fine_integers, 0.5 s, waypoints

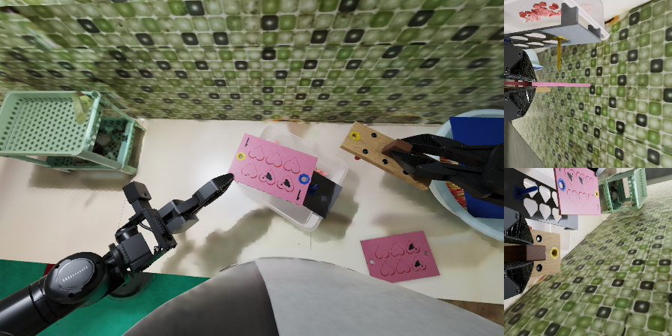R 292 -214 238, 45 79 -43, 87 -49 0, 18. L 229 128 186, 66 -75 0, 0 0 100, 5. Camera 144 44 607, 26 8 -96, 6 -100 -6
29221,-21397,23793,-19669,-11454,-12459,1803,22950,12785,18644,14932,5652,5647,502

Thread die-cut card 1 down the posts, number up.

29217,-21460,23817,-19679,-11452,-12471,0,24549,10181,18193,15229,4641,4760,0
